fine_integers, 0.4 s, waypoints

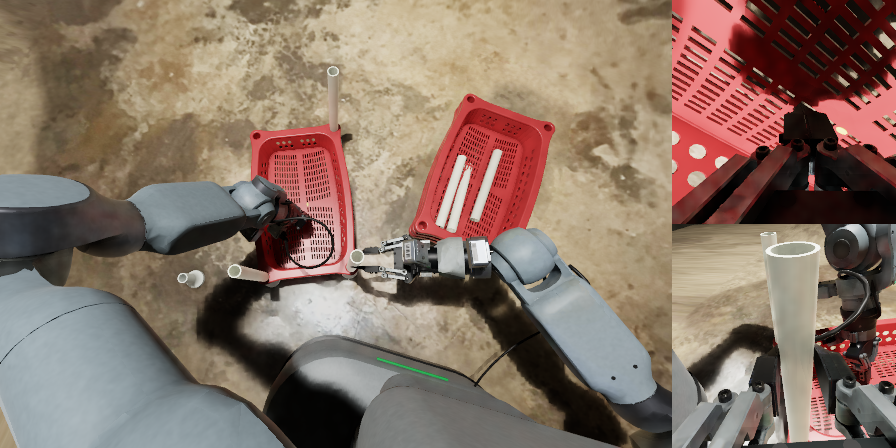R 226 181 301, -23 91 -35, 97 24 -1, 25. L 346 343 41, 23 -28 -93, 51 85 -13, 0. Camera 156 204 903, 22 6 -97, 26 -97 0
22575,18068,30093,-12511,-15937,-8599,2530,34570,34261,4085,7219,27371,-3077,0

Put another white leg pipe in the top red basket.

22721,18021,31863,-12474,-15951,-8671,0,34259,34275,3789,7269,27418,-3072,0
